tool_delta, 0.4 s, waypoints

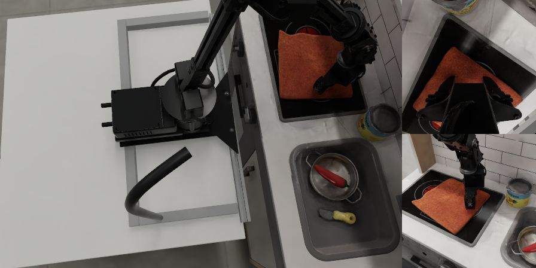R 269 623 296, 2 100 1, -78 2 -63, 45. Camera 695, 0 96 28, 100 0 0

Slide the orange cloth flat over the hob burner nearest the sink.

R521505504499500502501
